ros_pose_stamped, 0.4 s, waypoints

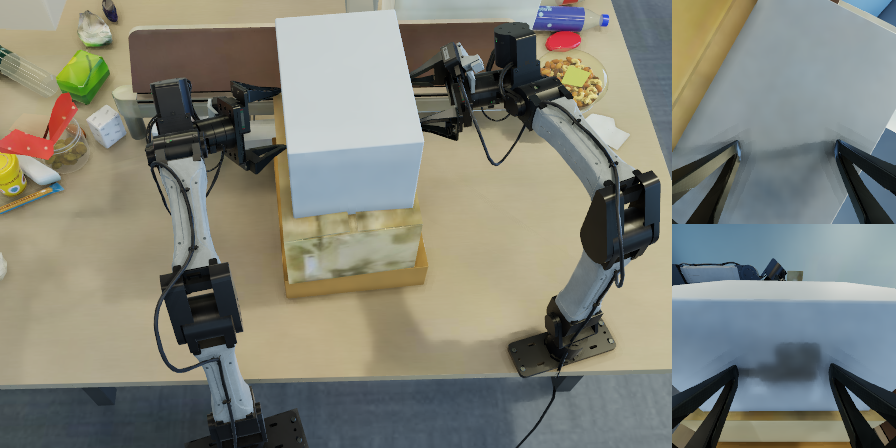R 380 -119 361, 20 97 -13, 98 -19 3, 97. L 420 118 350, 19 -95 -24, 49 -11 86, 98. Camera -350 255 1276, 50 -16 -85, -30 -95 0
right_pose: {position: {x: 0.3797, y: -0.1191, z: 0.3605}, orientation: {x: -0.575, y: -0.486, z: -0.516, w: 0.409}}
right_gripper: {position: 0.0973}
left_pose: {position: {x: 0.4201, y: 0.1177, z: 0.3500}, orientation: {x: 0.742, y: 0.261, z: -0.085, w: 0.612}}
left_gripper: {position: 0.0982}

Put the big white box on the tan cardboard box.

right_pose: {position: {x: 0.3702, y: -0.1223, z: 0.3583}, orientation: {x: -0.582, y: -0.480, z: -0.509, w: 0.414}}
right_gripper: {position: 0.0977}
left_pose: {position: {x: 0.4379, y: 0.1276, z: 0.3458}, orientation: {x: 0.744, y: 0.253, z: -0.064, w: 0.615}}
